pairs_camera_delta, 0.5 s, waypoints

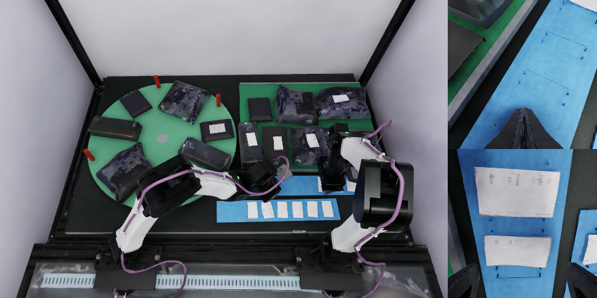R 342 112 1004, 1 53 85, 1 85 -53, 67. L 184 121 1025, 66 5 75, 46 76 -46, 0. Camera 965, -2 -51 -86

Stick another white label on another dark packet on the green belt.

R: position x=+1 y=+4 z=+11 rotation rx=+1.1 ry=+0.3 rz=-0.2 grip=-1 | L: position x=-6 y=+8 z=+7 rotation rx=-1.0 ry=-1.7 rz=+1.1
